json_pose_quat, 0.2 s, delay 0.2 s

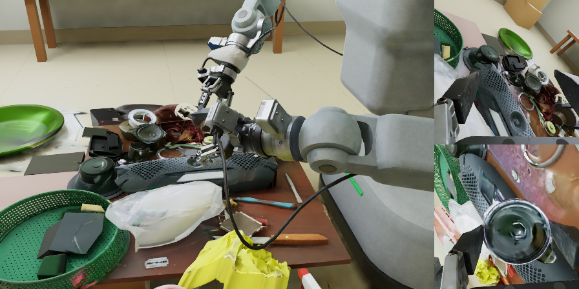R 379 -163 117, 47 56 -68, -50 -47 -73, 71. L 438 91 218, 73 -64 -24, -41 -70 59, 79. Camera 465 834 613, -10 -86 -49, -99 12 0
{"right": {"position": [0.379, -0.163, 0.117], "rotation": [0.381, -0.848, 0.349, -0.117], "gripper": 0.071}, "left": {"position": [0.438, 0.091, 0.218], "rotation": [0.388, 0.789, -0.024, 0.476], "gripper": 0.079}}

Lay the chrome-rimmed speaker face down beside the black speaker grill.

{"right": {"position": [0.379, -0.157, 0.150], "rotation": [0.463, -0.806, 0.329, -0.164], "gripper": 0.056}, "left": {"position": [0.409, 0.060, 0.226], "rotation": [0.477, 0.767, -0.010, 0.428], "gripper": 0.069}}
